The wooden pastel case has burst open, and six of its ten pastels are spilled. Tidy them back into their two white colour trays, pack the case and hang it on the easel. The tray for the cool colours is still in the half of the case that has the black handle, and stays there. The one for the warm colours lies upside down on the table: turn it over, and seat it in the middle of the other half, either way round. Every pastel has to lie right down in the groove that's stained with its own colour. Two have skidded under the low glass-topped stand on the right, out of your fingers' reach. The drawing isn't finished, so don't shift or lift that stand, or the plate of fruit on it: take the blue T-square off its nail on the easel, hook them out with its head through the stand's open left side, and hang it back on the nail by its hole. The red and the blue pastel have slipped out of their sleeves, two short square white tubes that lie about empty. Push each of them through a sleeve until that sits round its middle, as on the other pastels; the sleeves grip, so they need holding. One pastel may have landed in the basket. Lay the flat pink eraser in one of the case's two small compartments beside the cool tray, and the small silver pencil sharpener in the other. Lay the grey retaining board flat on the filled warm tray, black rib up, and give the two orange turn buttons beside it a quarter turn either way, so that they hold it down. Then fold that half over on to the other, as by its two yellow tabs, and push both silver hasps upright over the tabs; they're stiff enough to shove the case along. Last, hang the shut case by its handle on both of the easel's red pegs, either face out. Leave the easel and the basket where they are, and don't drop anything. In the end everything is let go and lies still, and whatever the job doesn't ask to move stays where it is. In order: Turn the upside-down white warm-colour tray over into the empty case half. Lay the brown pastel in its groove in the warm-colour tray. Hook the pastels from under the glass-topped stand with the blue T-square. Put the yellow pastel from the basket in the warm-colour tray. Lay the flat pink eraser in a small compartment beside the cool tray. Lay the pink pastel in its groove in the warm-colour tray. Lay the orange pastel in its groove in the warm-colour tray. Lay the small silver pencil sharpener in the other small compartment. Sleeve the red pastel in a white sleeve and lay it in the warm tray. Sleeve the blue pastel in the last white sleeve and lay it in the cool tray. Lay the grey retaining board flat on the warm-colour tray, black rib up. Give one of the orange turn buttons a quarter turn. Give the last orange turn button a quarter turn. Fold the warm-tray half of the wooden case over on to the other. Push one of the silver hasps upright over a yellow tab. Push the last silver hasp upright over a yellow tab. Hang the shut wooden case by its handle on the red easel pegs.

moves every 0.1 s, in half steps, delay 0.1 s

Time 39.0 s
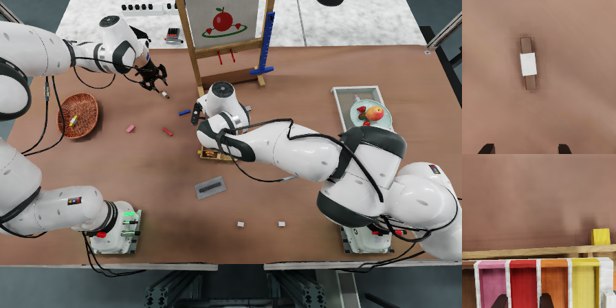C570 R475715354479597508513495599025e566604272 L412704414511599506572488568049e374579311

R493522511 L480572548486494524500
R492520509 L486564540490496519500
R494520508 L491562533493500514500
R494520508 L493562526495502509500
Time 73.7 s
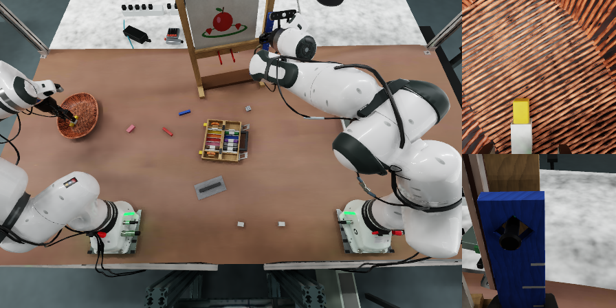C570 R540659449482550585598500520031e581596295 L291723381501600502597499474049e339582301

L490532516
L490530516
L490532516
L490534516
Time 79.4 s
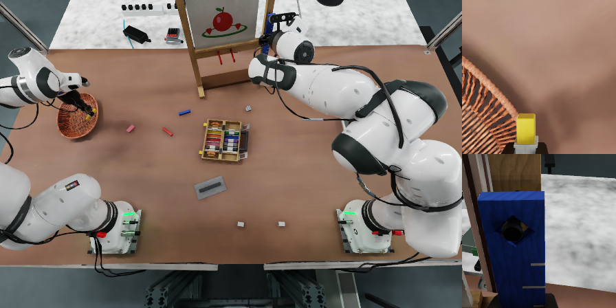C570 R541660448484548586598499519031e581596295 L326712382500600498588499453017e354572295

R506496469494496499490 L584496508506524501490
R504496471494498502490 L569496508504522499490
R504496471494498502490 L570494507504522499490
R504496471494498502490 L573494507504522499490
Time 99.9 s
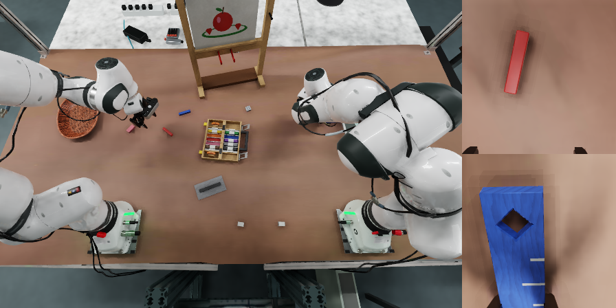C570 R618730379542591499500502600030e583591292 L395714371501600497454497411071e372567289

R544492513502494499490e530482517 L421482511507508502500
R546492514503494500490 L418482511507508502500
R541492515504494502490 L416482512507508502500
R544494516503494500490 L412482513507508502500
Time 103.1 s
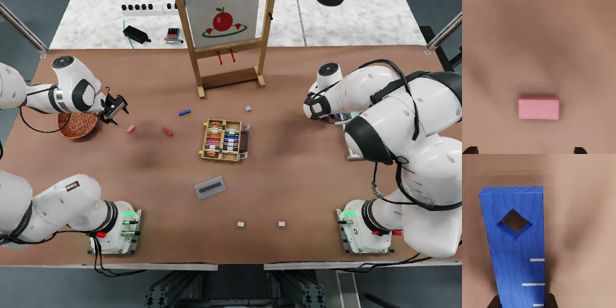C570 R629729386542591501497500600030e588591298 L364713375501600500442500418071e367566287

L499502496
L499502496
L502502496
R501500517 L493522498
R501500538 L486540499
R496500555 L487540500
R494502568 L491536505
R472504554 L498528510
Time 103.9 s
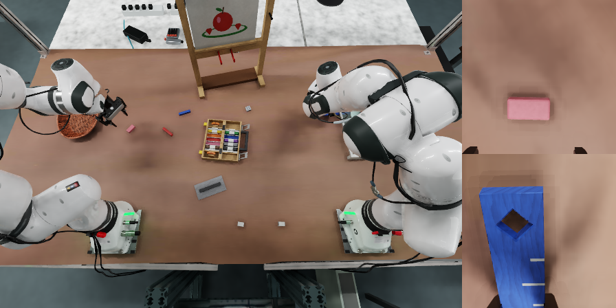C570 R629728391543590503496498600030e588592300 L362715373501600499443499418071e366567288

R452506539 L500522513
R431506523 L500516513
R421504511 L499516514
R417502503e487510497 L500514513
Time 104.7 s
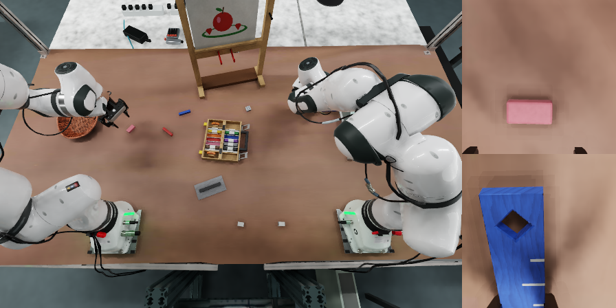C570 R607729396542591503496499600030e584596300 L362718374501600500442500418071e364568291

R422498502 L497496503
R422498502
R420500501 L497498497
R420500501 L497498497
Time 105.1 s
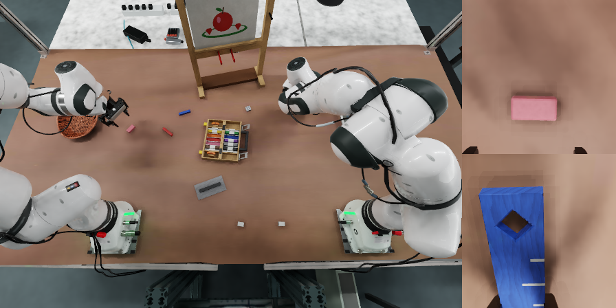C570 R597729396542591503496499600030e582598298 L362718375501600500442501418071e363568291

R419500499 L499498496
R422500500 L499498496
R428500500e489520506 L499498496
R442502499e494516508 L499498496
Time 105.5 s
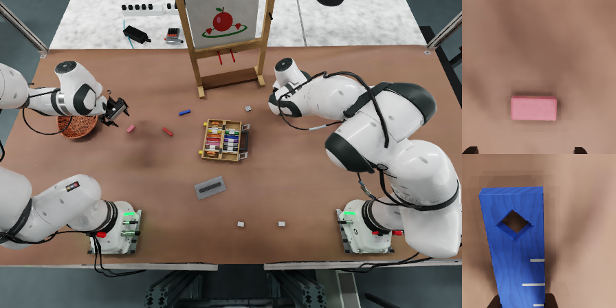C570 R586729395542591503496498600030e579600297 L362718375501600500443501418071e363568291

R452500501
R462500501
R468498503
R473498502
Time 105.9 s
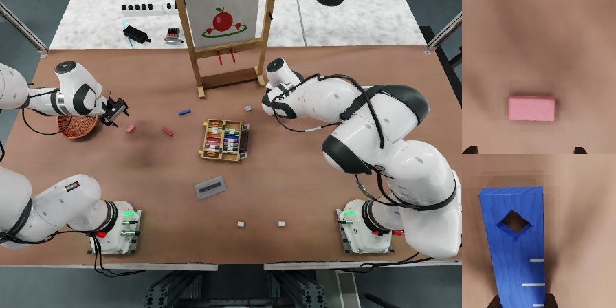C570 R580729395542591503496498600030e578602297 L362718375501600500443500418071e363568291

R477498501
R479498499
R479500499
R476500499
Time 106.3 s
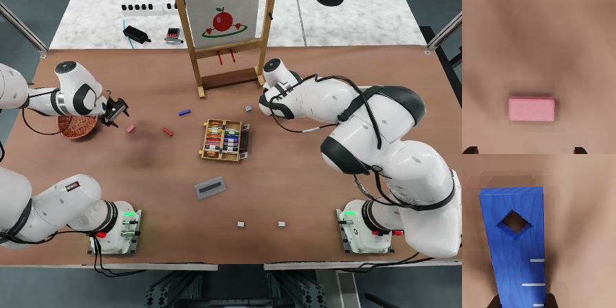C570 R577729395542591504496498600030e577603297 L362718375501600500443500418071e363568291

R479500499
R483498498
R489498499
R493498498
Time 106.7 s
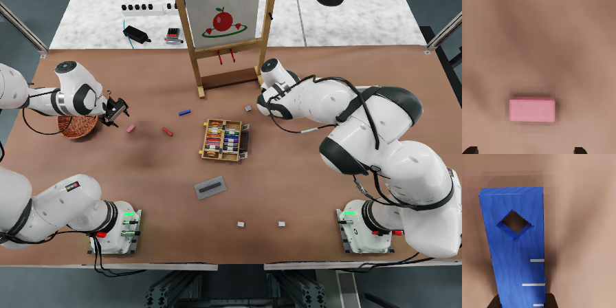C570 R575729396543590504496498600030e577603297 L362718375501600500443500418071e363568291

R495498497
R495498497
R494500499
R496502501
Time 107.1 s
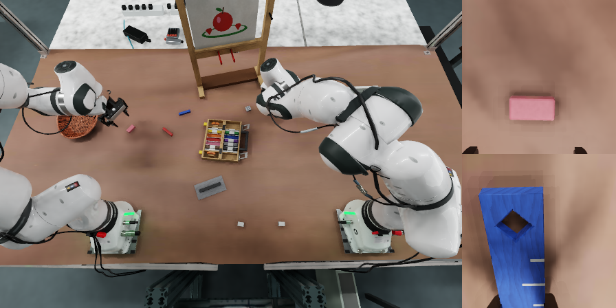C570 R574729395543590502496499600030e577604298 L362718375500600500443500418071e363568291

R498502501
R498502501
hold
hold
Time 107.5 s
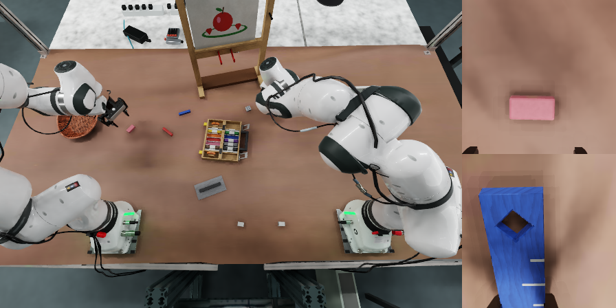C570 R574729396543590501497500600030e577604298 L362718375500600500443500418071e363568291

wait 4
R512496498498500504490 L508514494
R523494499499500506490 L514526489500502500500
R528492474499500506490 L521540485
R529492450499500506490 L527552486
R521490418501500507490 L528556493
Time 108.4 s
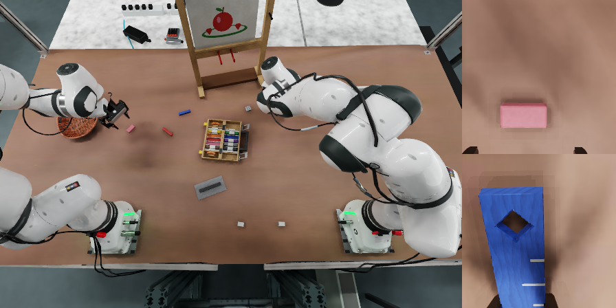C570 R577730394543590501498501600030e578602297 L363721371499600499441498419071e363569292

R513486399501498507490 L523558499
R508482406501498507490 L515548506
R507482408502500506490 L510546510
R511482419 L507544512
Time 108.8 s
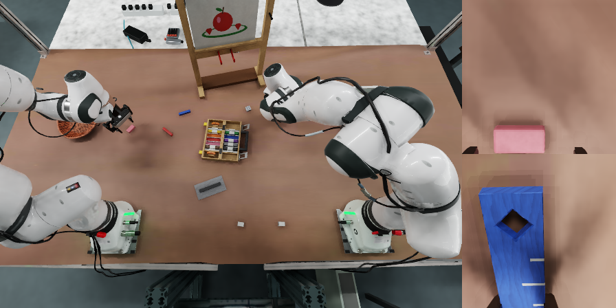C570 R577730384542591500496501600030e578598293 L365725370499600499441498419071e362570294

R512484433 L509542514
R513486440e529448469 L510538515
R512486446e530452473 L508536516
R513486453 L507532518
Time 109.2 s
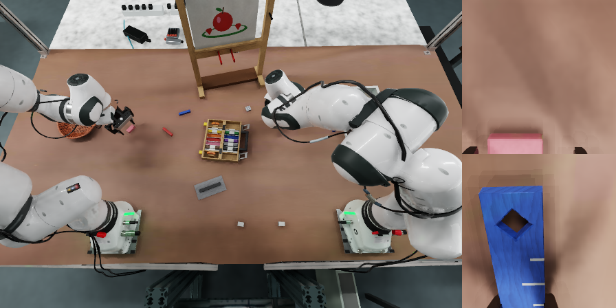C570 R578730377542591500498501600030e579594289 L365729369499600499441498419071e361571297

R508486460 L507528518
R506488464 L505524519
R505488465 L507522521
R506490466 L507520521
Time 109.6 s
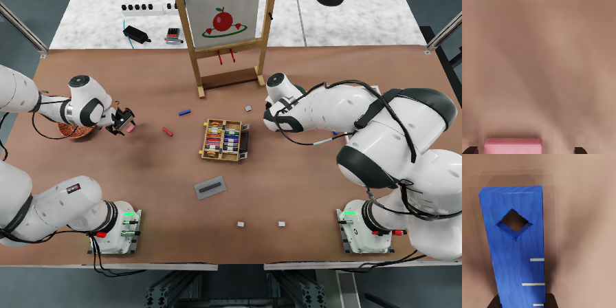C570 R578730374541591500498501600030e580592287 L365729369499600499441498419071e360572298

R506492466 L507520521
R506494466 L507520521
R507492471 L506518516
R507492474 L505514512
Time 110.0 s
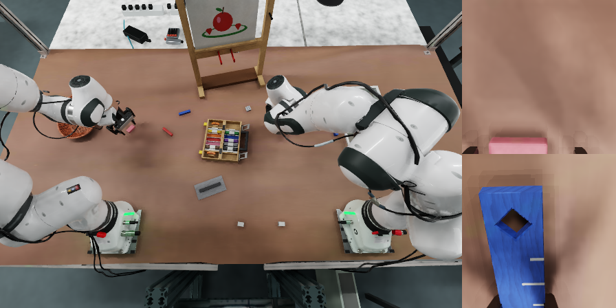C570 R578731372542591500497501600031e580592286 L366731371500600500442500419071e359573300

R507490476 L502508506
R506488479
R506488479 L498496501
R506488479 L499494498
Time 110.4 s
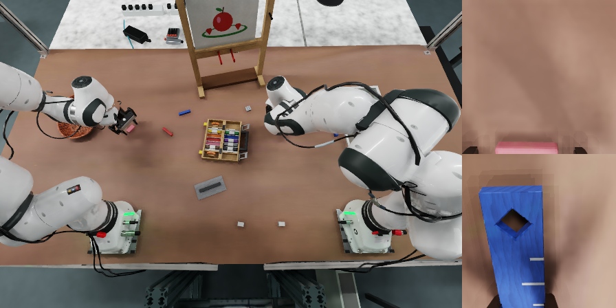C570 R579731372541591501497501600031e581591286 L366733372501600499442500419071e358574302

R506490479 L499494498
R506492482 L499494496
R507494489 L499494496
R506498501 L499494496
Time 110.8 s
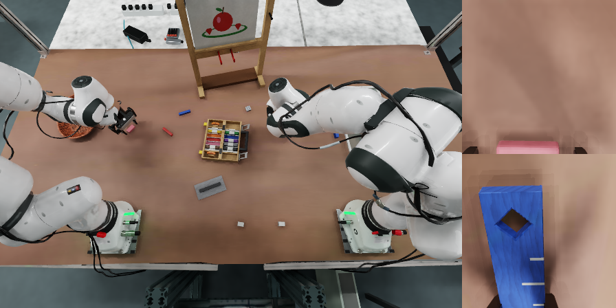C570 R579729368539592501497500600031e583588285 L366733372501600500442500419071e358575302

R505500506 L499494496
R503502510 L499494496
R502502509 L499494496
R501502507 L499494496
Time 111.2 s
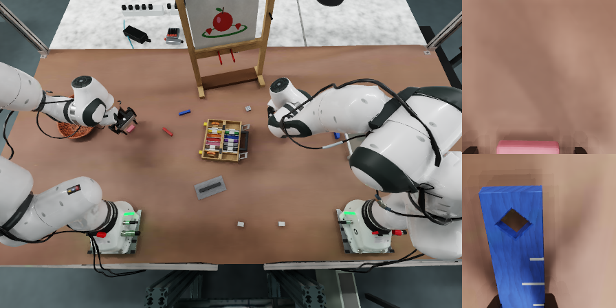C570 R579729368539592501497500600031e583587285 L366732372501600500442500419071e359574301

R501504507 L499496496
R499504506 L501496494
R499504506 L499498493
R499504506 L501500494
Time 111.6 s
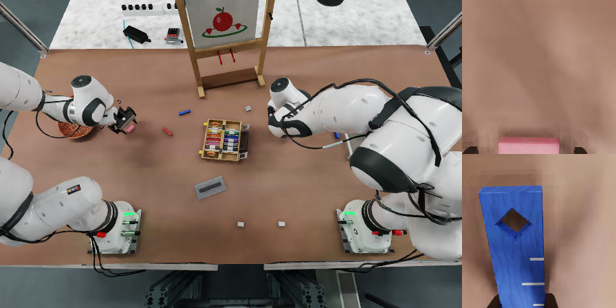C570 R579729368539592501497500600031e583587285 L366732372500600500442500419071e359574301

R499504506 L501500494
R499504506
R498504507
R498502507
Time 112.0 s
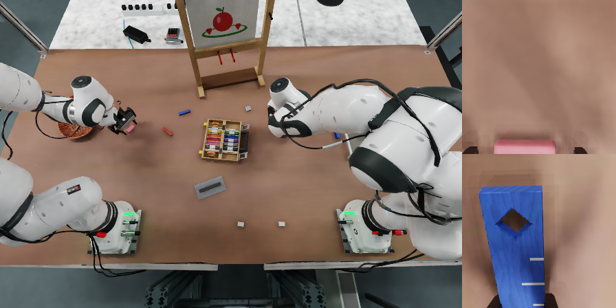C570 R579729368540592501497500600031e583588285 L366732371500600500442500419071e359574301

R498502504
hold
hold
hold
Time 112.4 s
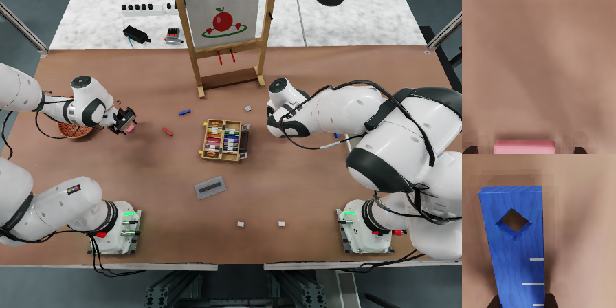C570 R579729369540591502497499600031e582588285 L366732371500600500442500419071e359574301

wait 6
R505498496498500504490
R510498497497500505490
R513498497496500508490
R516500494498500510490
R523502494496500511490
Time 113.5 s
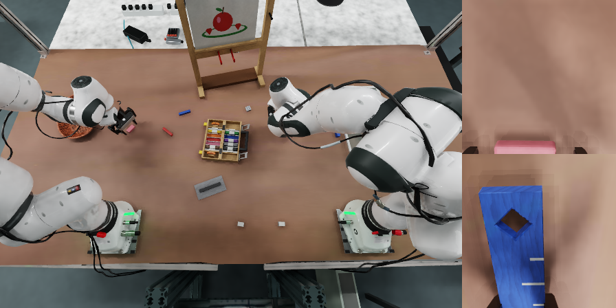C570 R581729370541591502497499600031e583588285 L366732371500600500442500419071e359574301

R528502490496500511490
R535500489496500511490
R537498488498500510490
R548496486498500510490
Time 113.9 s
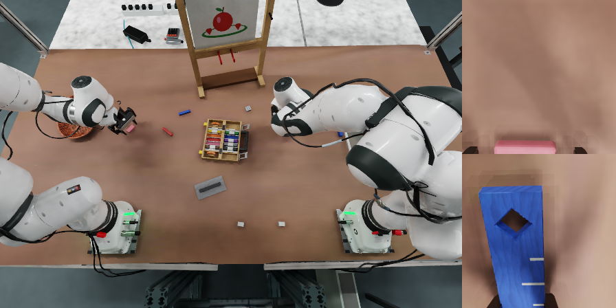C570 R586730371541591502497499600031e583588286 L366732371500600500442500419071e359574301

R560496484496500511490
R571496485496498511490
R577494486496498511490
R577494486498498510490
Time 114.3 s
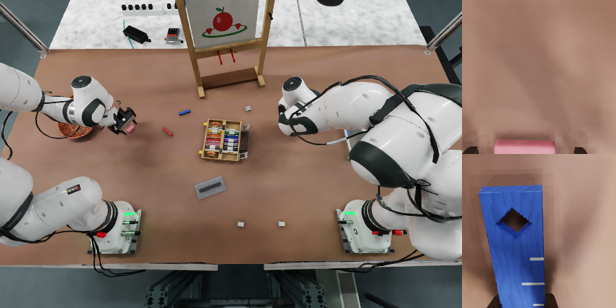C570 R596730371540591501498499600031e585587287 L366732371500600500442500419071e359574301

R574492486498498510490
R573492484498498510490e562460516
R574492486498496510490e562460516
R572492487498496510490
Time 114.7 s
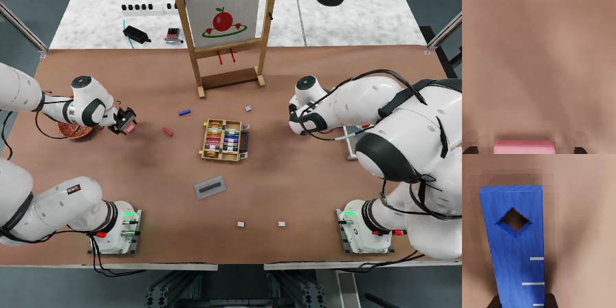C570 R608730371540591501498500600031e589585289 L366732371500600500442500419071e359574301

R572492487498496510490
R570492484499496508490
R567494481499496508490
R548494463499496508490
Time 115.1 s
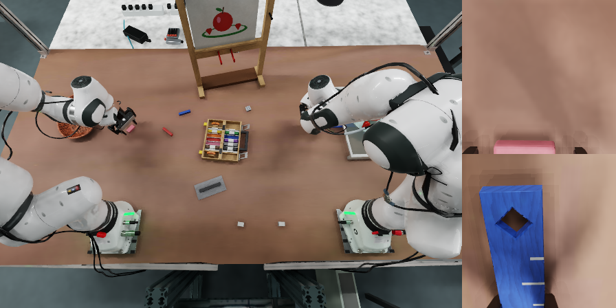C570 R620730372541591501498500600031e593583291 L366732371500600500442500419071e359574301

R531494446498496510490
R509494433499496511490
R497494424499498511490
R485492419500498510490
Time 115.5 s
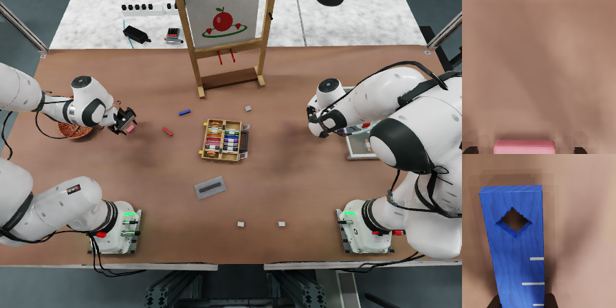C570 R626730366541591501497501600031e595580289 L366732371500600500442500419071e359574301

R479494418500500510490e555452463
R455494433500500510490e549460468
R435496450502500512490
R419494468502500512490
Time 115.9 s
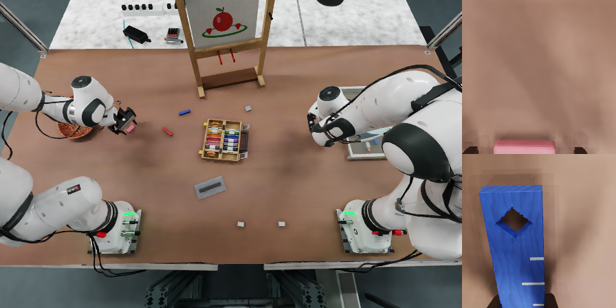C570 R623730357540592501497501600031e597577285 L366732371500600500442500419071e359574301

R413494476500500510490
R411496480498500507490
R409496484498502507490
R407496488498504507490
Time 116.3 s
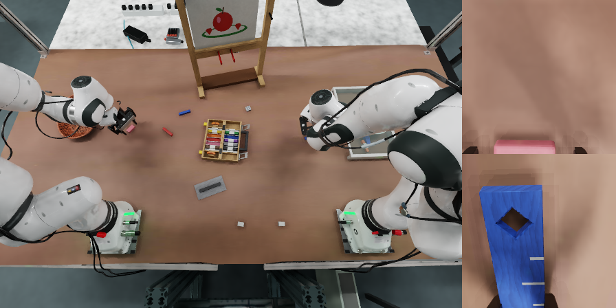C570 R610730356539592503495499600031e596577282 L366732371500600500442500419071e359574301

R406496490498504507490
R409496490498504507490
R410498491498504504490
R411500490
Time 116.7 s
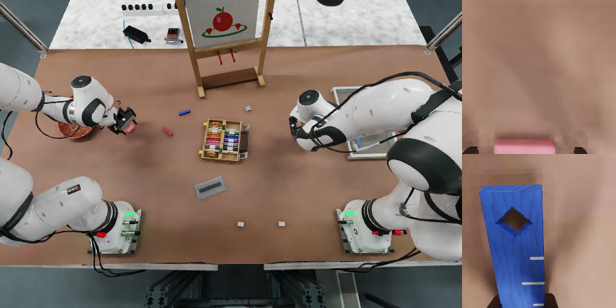C570 R597729355537593502495500600031e595577281 L366732371500600500442500419071e359574301

R413502492
R418504495e481514502
R428506497e479516507
R442508499
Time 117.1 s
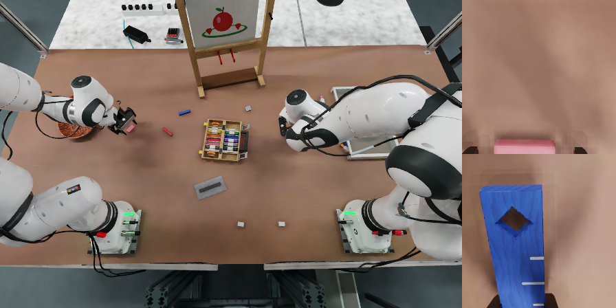C570 R585728354537593502495500600031e593578280 L366732371500600500442500419071e359574301

R454510501
R463510502
R467510501
R470510501
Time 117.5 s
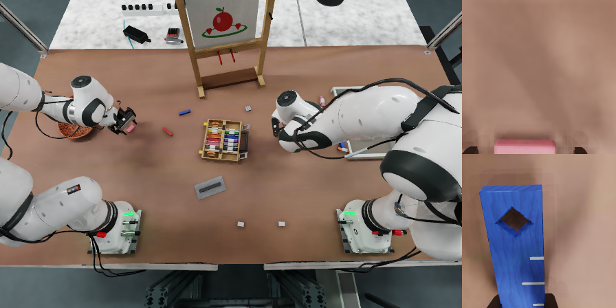C570 R581728354537593503494499600031e591579279 L366732371500600500442500419071e359574301

R474510500498506501490
R476510499498506501490
R476510499
R475510498
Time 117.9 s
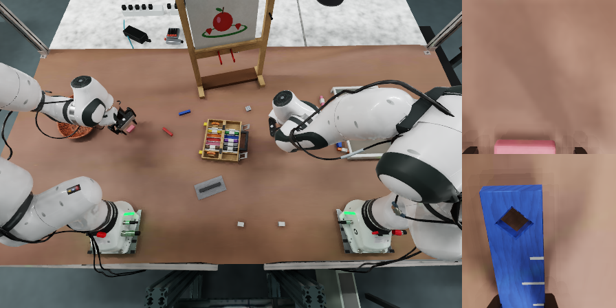C570 R577728354537593503495499600031e590580279 L366732371500600500442500419071e359574301

R477508498
R483508498
R489508499
R492510496
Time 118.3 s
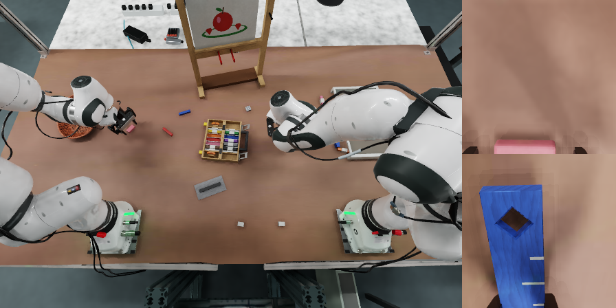C570 R576728354537593503495499600031e589581279 L366732371500600500442500419071e359574301

R492510496
R493508498
R497506500
hold
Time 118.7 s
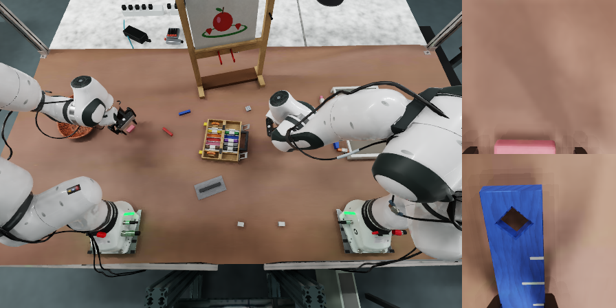C570 R575729354537593501496500600031e589581280 L366732371500600500442500419071e359574301

hold
hold
hold
hold
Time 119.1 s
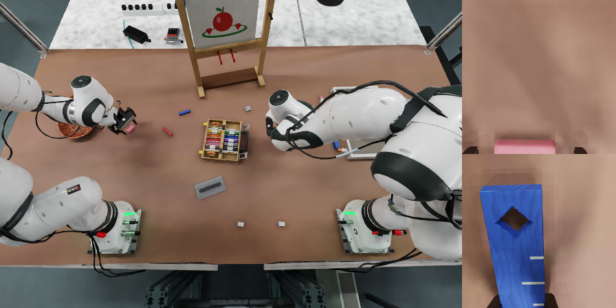C570 R575729354537593501497500600031e589581280 L366732371500600500442500419071e359574301

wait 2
R503484500
R507470499
R508444501
R508418501
R503388510504502505490
R498370517507506512490
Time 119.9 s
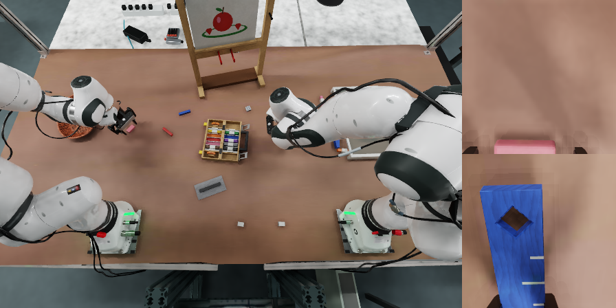C570 R575724355537593501499499600031e592578279 L366732371500600500442500419071e359574301

R490368532514516520490
R486372543517524527490
R484380550523528531490
R481386555524528532490
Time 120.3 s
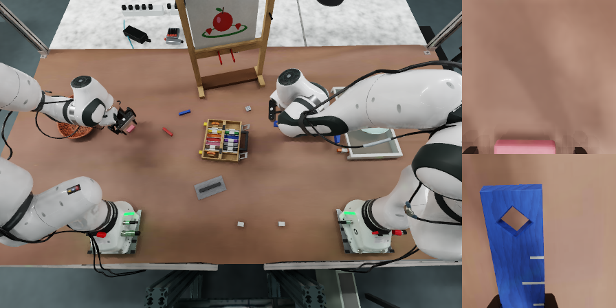C570 R572707363526596506512491599031e604571278 L366732371500600500442500419071e359574301

R476390559525528534490
R473394561526528535490
R473396564528528534490
R471400565528528534490
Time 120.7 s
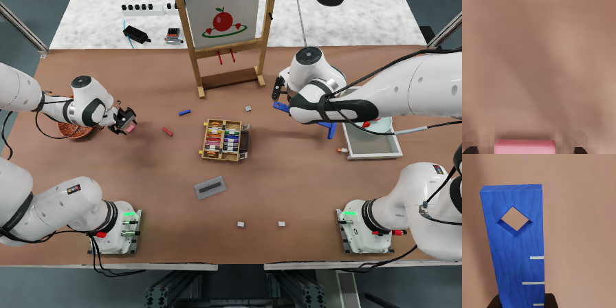C570 R567692375511598516531481593031e615567277 L366732371500600500442500419071e359574301

R469404567528528534490
R468408571526528535490
R469416572525528531490
R472422573524526529490
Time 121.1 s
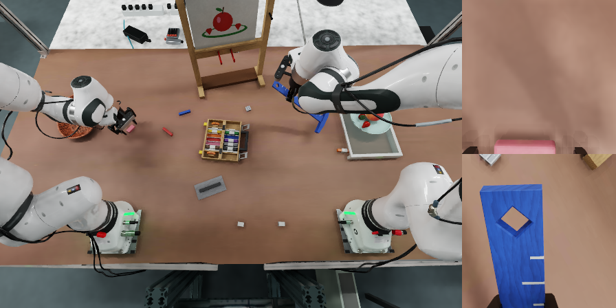C570 R561678387496595531553476581031e621566277 L366732371500600500442500419071e359574301

R474432569524526529490
R477440566525528531490
R478448565525528531490
R479454566528530531490
